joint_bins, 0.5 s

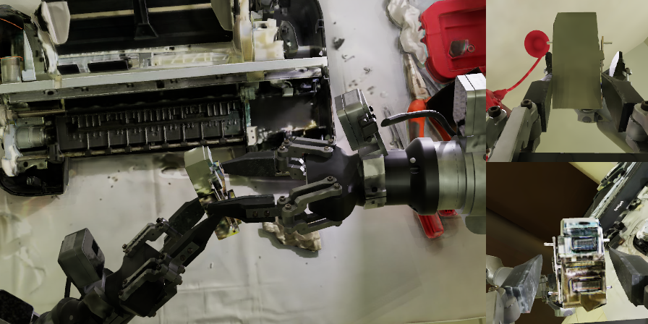R joints -52 55 0 82 49 -34 -66, 354 6 273, -5 99 -12, 63 -6 -78, 65. L joints 68 -58 20 -76 -92 -23 61, 335 16 253, 64 -68 35, -56 -10 82, 42. Camera 298 0 869, 13 -2 -99, 0 -100 2

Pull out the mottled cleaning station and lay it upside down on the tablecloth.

131 114 121 126 138 136 124 192 132 140 128 119 133 126 116 0
